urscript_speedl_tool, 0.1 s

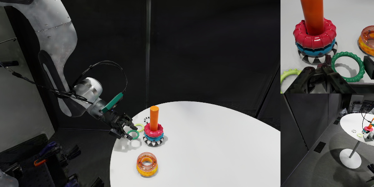R -39 475 483, 81 51 -29, -34 2 -94, 59. Camera 542, -1 47 88, 100 1 0

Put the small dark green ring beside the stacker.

speedl(in_tool([-0.034, -0.010, 0.010, 0.00, 0.00, 0.00]), a=5)
rq_move(113)
